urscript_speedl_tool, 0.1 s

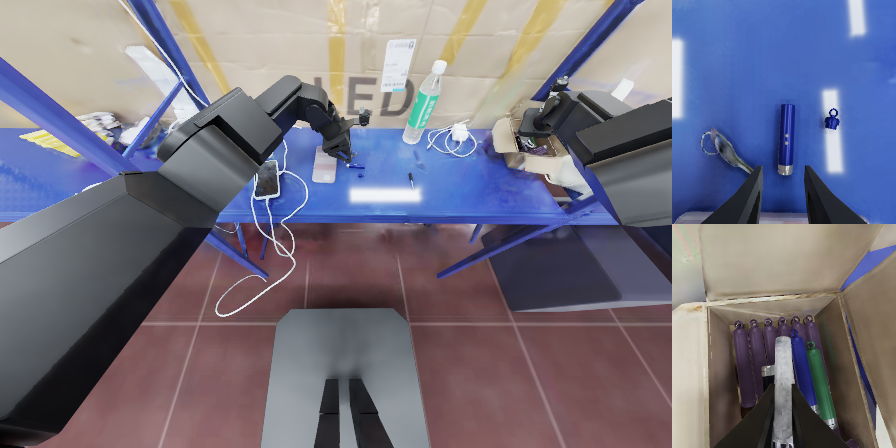R 613 384 548, 36 78 52, 91 -17 -38, 11. L 37 402 461, 50 86 -2, -4 0 -100, 28. Base. Camera 446, 0 87 49, 100 0 0

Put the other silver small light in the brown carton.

speedl(in_tool([0.000, 0.000, 0.000, 0.00, 0.00, 0.00]), a=5) # right
rq_move(178) # right
speedl(in_tool([0.000, 0.000, 0.000, 0.00, 0.00, 0.00]), a=5) # left
rq_move(183) # left
set_base([0.000, 0.000, 0.00])
